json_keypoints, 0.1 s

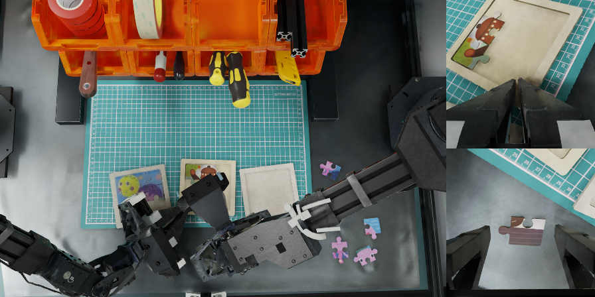R -220 -52 30, 1 -2 -100, 53 -85 2, 51. L -158 45 19, 55 -66 -52, -83 -48 -28, 0. Camera -186 -10 790, 19 -3 -98, -2 -100 3
{"right": {"points": [-221.4, -50.5, 150.4, -238.3, -22.5, 29.7, -201.0, -82.4, 31.2]}, "left": {"points": [-224.3, 123.3, 80.9, -166.6, 39.7, 16.1, -150.0, 49.3, 21.7]}}

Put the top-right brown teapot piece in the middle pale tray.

{"right": {"points": [-229.9, -55.3, 142.5, -244.1, -24.6, 21.9, -216.5, -90.3, 23.0]}, "left": {"points": [-221.9, 123.9, 77.9, -163.7, 41.6, 12.0, -147.1, 51.3, 17.6]}}
